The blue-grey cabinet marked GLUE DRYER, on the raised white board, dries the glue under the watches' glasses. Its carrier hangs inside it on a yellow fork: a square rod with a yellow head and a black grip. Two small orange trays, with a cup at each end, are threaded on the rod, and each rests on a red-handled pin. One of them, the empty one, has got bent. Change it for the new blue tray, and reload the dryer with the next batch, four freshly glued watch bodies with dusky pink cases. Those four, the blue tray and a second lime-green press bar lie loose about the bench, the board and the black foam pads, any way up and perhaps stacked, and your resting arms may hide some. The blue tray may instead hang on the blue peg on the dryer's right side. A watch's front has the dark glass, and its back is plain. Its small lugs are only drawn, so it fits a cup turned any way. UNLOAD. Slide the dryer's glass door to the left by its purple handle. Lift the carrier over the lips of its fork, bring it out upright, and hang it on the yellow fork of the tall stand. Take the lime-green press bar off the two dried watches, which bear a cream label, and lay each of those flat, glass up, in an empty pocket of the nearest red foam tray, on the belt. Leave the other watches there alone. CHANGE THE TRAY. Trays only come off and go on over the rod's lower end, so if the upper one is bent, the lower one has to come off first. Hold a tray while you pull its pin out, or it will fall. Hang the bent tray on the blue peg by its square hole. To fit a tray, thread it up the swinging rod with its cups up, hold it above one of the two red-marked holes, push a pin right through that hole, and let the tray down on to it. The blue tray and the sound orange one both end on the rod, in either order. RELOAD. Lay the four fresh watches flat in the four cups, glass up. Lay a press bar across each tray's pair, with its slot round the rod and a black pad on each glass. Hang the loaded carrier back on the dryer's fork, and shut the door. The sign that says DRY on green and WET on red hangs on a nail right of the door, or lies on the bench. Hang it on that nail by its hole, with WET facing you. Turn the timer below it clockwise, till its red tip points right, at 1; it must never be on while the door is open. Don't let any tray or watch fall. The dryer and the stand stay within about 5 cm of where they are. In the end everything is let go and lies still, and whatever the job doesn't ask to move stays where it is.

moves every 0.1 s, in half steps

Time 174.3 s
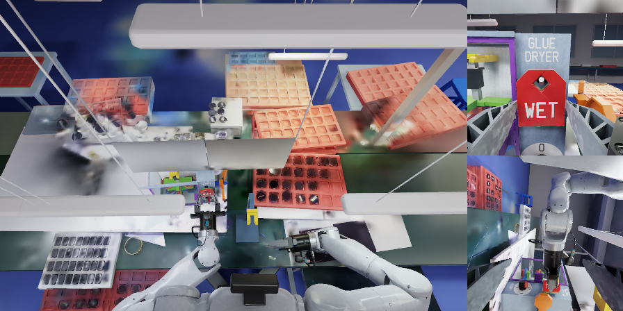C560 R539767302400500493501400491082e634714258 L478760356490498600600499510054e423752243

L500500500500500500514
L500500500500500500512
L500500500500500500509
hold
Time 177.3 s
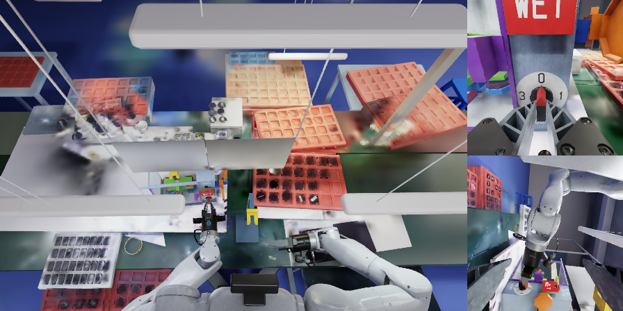C560 R539767302400500493501400491082e634714258 L478786355490522597599500510010e427756241

L500502500500500500491
L500502500498508536491
L498502500497516572491
L500500500496518582491
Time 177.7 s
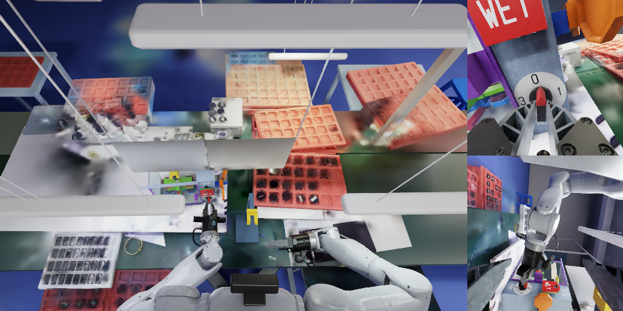C560 R539767302400500493501400491082e634714258 L478786355490521597596526505011e426755243

L500500500494516582490e489492524
L502502500494516580490e491494524
L502502500496516580490
L502502500494516582490
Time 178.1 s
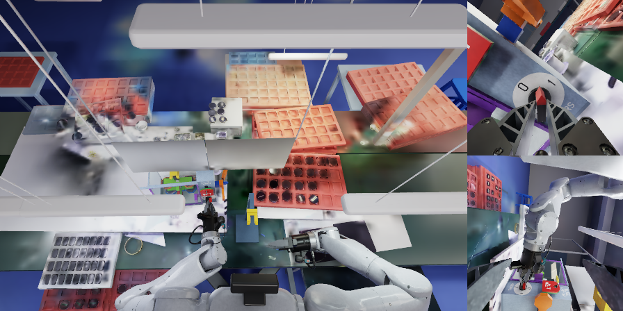C560 R539767302400500493501400491082e634714258 L478786355489517598563577494012e423753249

L502502502494516582490
L504502502494516582490
L504504500494516582490
L504504500496510546490e533534429
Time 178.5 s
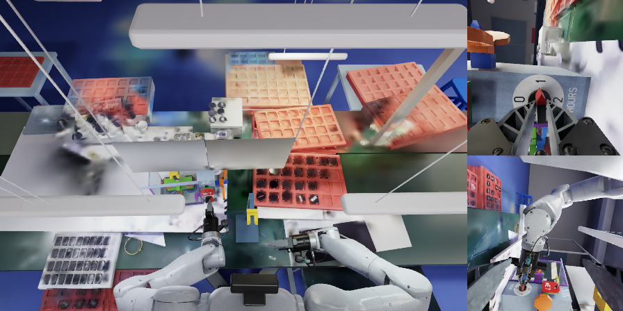C560 R539767302400500493501400491082e634714258 L478786356491513599507599487012e421751256

L496508496497500524490e531532435
L494508494497498512519e522520455
L496508494496498500519
L498504494498500500514
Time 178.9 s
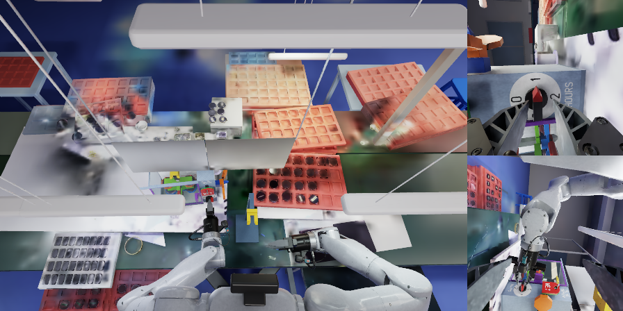C560 R539767302400500493501400491082e634714258 L478786356489514598500599486028e425754248

hold
L501496474500500496500
L502492452500498492500
L492488452499494472500e514502413
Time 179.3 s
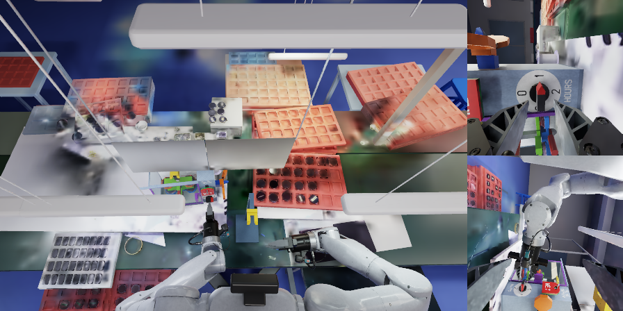C560 R539767302400500493501400491082e634714258 L478785351489514599502599487029e425754244

L480478461500492452500e525500397
L463472470503486436500
L459470476503484430500
L457466478503484428500
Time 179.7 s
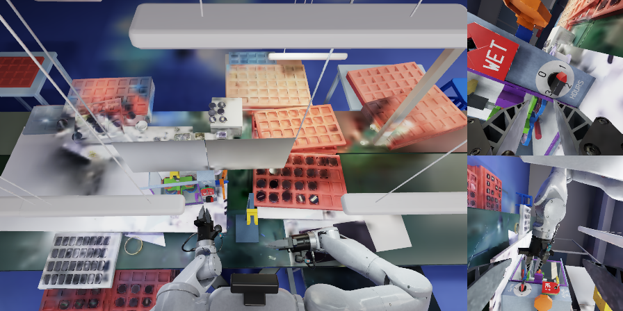C560 R539767302400500493501400491082e634714258 L472779345489517598552585491029e430753223

L457464478505484426500
L457462478505484426500
L457464478503484426500
L457462478503484426500
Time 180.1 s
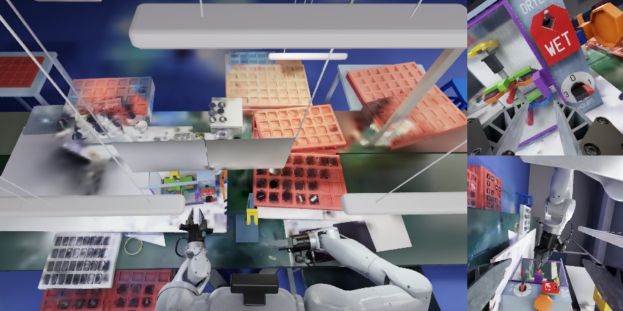C560 R539767302400500493501400491082e634714258 L465771341489521597590543501029e435748210

L457462478505484426500
L463466480505486436500
L467472482502488446500
L480484491501494472500
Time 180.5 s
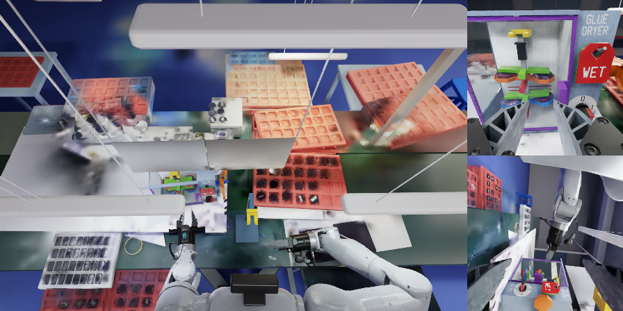C560 R539767302400500493501400491082e634714258 L458765338491523597600501509029e441744201

L490492498
Le510502496
Le510502496
hold
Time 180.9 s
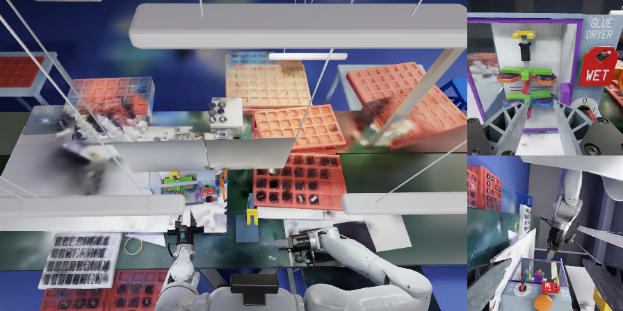C560 R539767302400500493501400491082e634714258 L457765338490523597600499510029e442744200

hold
hold
hold
hold
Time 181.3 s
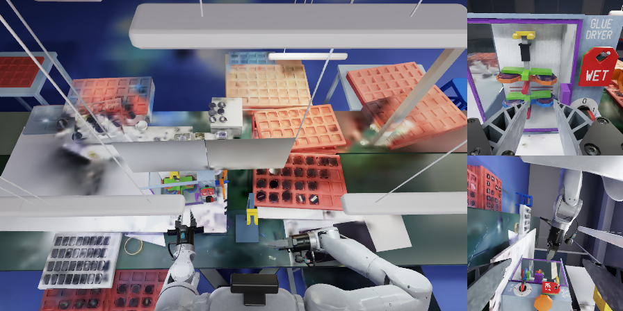C560 R539767302400500493501400491082e634714258 L458765338490523597600499510029e442744200

hold
hold
hold
hold
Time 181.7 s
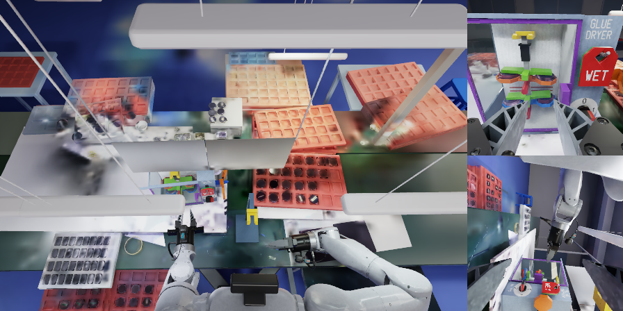C560 R539767302400500493501400491082e634714258 L458765338491523597600499510029e442744200

hold
hold
hold
hold
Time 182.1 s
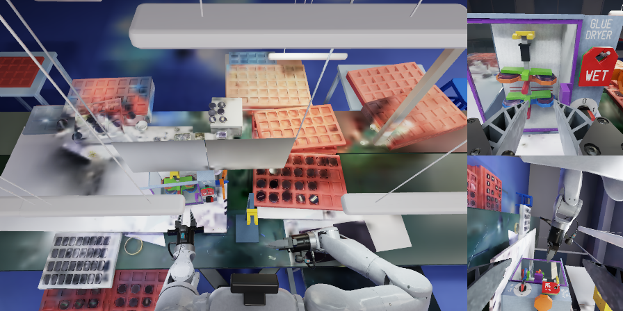C560 R539767302400500493501400491082e634714258 L458765338491523597600499510029e442744200

done
